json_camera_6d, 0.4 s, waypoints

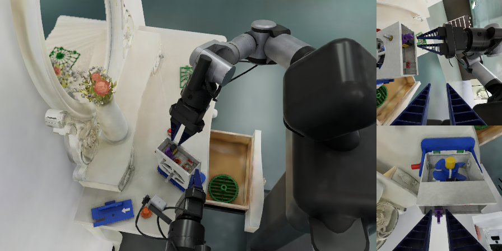R -38 50 1005, -33 74 59, 77 57 -29, 26. L 17 139 867, 7 -73 68, 32 -63 -71, 30. Camera 1124, 0 -49 -87
{"right": {"position": [-0.038, 0.050, 1.005], "rotation": [0.549, -0.355, 0.757, 0.768, 0.572, -0.288], "gripper": 0.026}, "left": {"position": [0.017, 0.139, 0.867], "rotation": [-0.944, -0.268, -0.192, 0.322, -0.627, -0.709], "gripper": 0.030}}

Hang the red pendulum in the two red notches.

{"right": {"position": [-0.026, 0.022, 0.982], "rotation": [0.548, -0.356, 0.757, 0.767, 0.575, -0.284], "gripper": 0.025}, "left": {"position": [-0.022, 0.186, 0.927], "rotation": [-0.816, -0.404, -0.413, 0.554, -0.750, -0.361], "gripper": 0.029}}
